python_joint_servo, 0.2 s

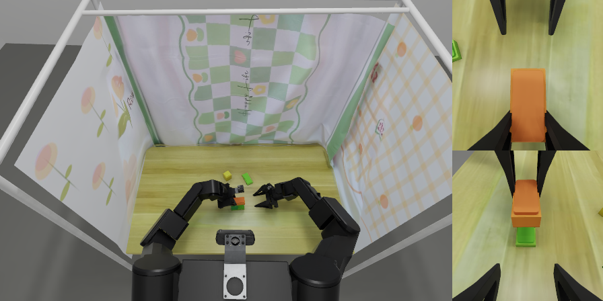R joints -42 31 56 -60 -10 67 -14, 425 -102 59, -8 86 -50, 100 10 0, 52. L joints 31 -14 -38 79 36 -50 -66, 412 3 74, 6 -53 -85, -99 -11 0, 28. Camera -99 4 1249, 56 3 -83, 2 -100 -2
right.servo_j([-0.738, 0.533, 0.982, -1.043, -0.183, 1.178, -0.252])
right.gripper.move(0.052)
left.servo_j([0.533, -0.249, -0.670, 1.379, 0.621, -0.876, -1.160])
left.gripper.move(0.028)

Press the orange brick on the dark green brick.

right.gripper.move(0.054)
left.servo_j([0.531, -0.254, -0.669, 1.373, 0.625, -0.884, -1.154])
left.gripper.move(0.019)
